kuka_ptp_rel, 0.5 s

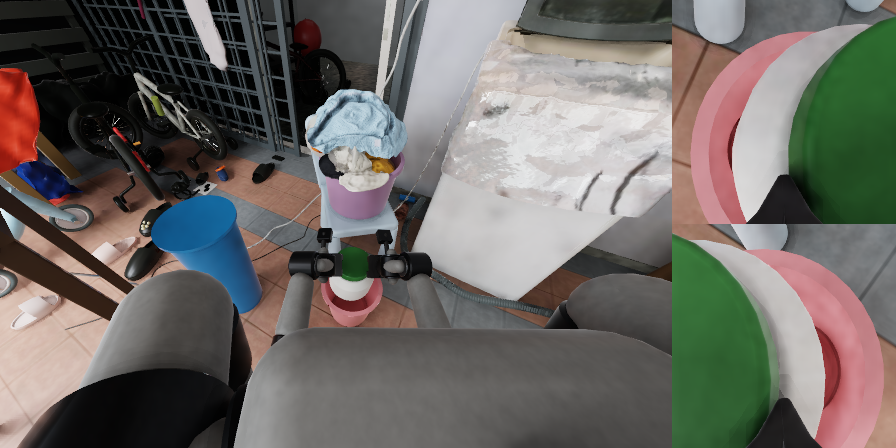R joints 23 2 -13 -119 2 65 1, 475 -64 350, 52 24 -82, 14 -97 -19, 0. L joints 23 3 -12 -121 5 65 0, 476 70 355, 53 -26 -81, -14 -97 22, 0. Torso joints 258. Base. Camera 62 59 987, 69 0 -73, 1 -100 0

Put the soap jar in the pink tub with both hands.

R: PTP_REL {A1 0.21, A2 -0.09, A3 -0.09, A4 -0.09, A5 0.11, A6 -0.28, A7 0.47}
L: PTP_REL {A1 -0.09, A2 -0.02, A3 0.04, A4 0.17, A5 0.00, A6 -0.10, A7 -0.04}
SET_torso({t1 -5.1})
